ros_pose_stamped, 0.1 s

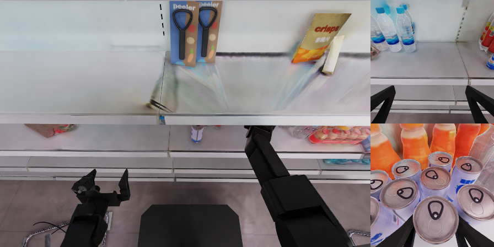R 608 -301 110, 79 -40 -46, -45 -89 0, 50. L 347 265 187, 94 1 -35, 1 -100 -1, 99. Base. Camera 218 23 717, 51 0 -86, 0 -100 0
right_pose: {position: {x: 0.6081, y: -0.3014, z: 0.1103}, orientation: {x: 0.831, y: -0.199, z: 0.505, w: 0.122}}
right_gripper: {position: 0.0501}
left_pose: {position: {x: 0.3466, y: 0.2652, z: 0.1867}, orientation: {x: -0.822, y: 0.000, z: -0.570, w: 0.006}}
left_gripper: {position: 0.0991}
base: {forward: 0.0000, left: 0.0000, turn_left: 0.000}

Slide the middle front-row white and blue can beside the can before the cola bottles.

right_pose: {position: {x: 0.6050, y: -0.3008, z: 0.1115}, orientation: {x: 0.837, y: -0.199, z: 0.496, w: 0.115}}
right_gripper: {position: 0.0303}
left_pose: {position: {x: 0.3467, y: 0.2651, z: 0.1865}, orientation: {x: -0.822, y: 0.001, z: -0.569, w: 0.006}}
